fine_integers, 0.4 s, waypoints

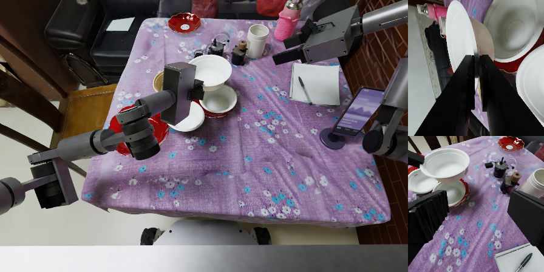R 655 -229 221, 39 64 -66, 85 -53 -2, 72. L 598 23 147, 75 -39 -54, -51 18 -84, 6. Base. Head 0 62. Camera 175 2 602, 47 0 -88, 0 -100 -1
65535,-22894,22140,-22277,-12143,-9878,7192,59773,2292,14676,-13294,20122,-11482,564,0,0,0,52,10801

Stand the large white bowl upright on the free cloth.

65540,-22885,22139,-22287,-12121,-9884,7169,53773,-11113,12489,-11575,21744,-12495,0,-8,1,-4,49,10794
